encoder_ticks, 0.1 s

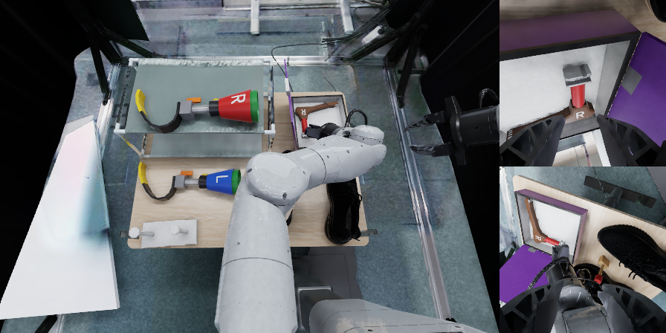R joints 48 -30 -69 -108 -140 5 -39, 411 -201 274, 21 48 -85, -92 -20 -33, 41. L joints 26 -93 15 -54 67 -10 -68, 548 -23 78, 63 23 -74, -4 96 27, 32. Camera 165 202 792, 32 0 -95, -1 -100 0
2593,1712,1259,818,453,2106,1606,41,2345,989,2217,1431,2806,1939,1274,32

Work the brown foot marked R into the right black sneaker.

2593,1712,1259,818,453,2106,1606,42,2345,989,2217,1436,2805,1936,1278,32
